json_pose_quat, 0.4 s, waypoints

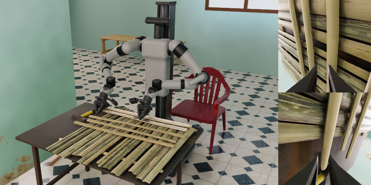R 441 -214 49, 72 6 -69, 68 15 72, 16. L 439 91 76, 69 -7 -72, -72 3 -69, 16. Camera 1899 820 831, -84 -42 -34, -45 89 0
{"right": {"position": [0.441, -0.214, 0.049], "rotation": [0.280, 0.590, 0.706, 0.275], "gripper": 0.016}, "left": {"position": [0.439, 0.091, 0.076], "rotation": [0.243, -0.637, 0.674, -0.284], "gripper": 0.016}}

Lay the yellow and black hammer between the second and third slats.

{"right": {"position": [0.439, -0.220, 0.054], "rotation": [0.252, 0.563, 0.745, 0.254], "gripper": 0.019}, "left": {"position": [0.439, 0.098, 0.105], "rotation": [0.229, -0.643, 0.680, -0.267], "gripper": 0.018}}
